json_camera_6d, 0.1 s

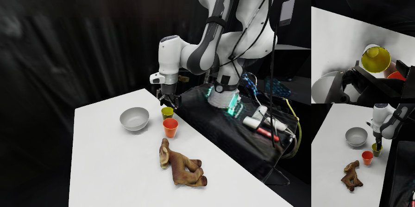R 71 29 579, 5 82 57, 73 36 -59, 89. Camera 456, -5 -82 -57
{"arm": {"position": [0.071, 0.029, 0.579], "rotation": [0.686, -0.440, 0.580, 0.726, 0.360, -0.586], "gripper": 0.089}}

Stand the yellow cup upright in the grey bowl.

{"arm": {"position": [0.071, 0.042, 0.588], "rotation": [0.690, -0.439, 0.576, 0.722, 0.358, -0.592], "gripper": 0.089}}
